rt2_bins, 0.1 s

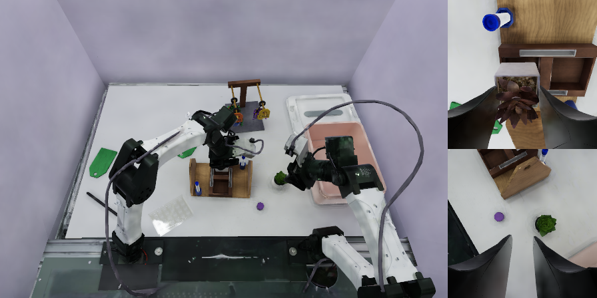R 189 -195 193, 40 66 -64, 86 -52 0, 28. L 300 9 78, 1 -39 -92, -100 5 -4, 51. Camera -174 6 948, 52 0 -86, 0 -100 0

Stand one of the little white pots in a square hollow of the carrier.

0 128 128 128 128 128 128 178 128 128 126 129 129 128 228
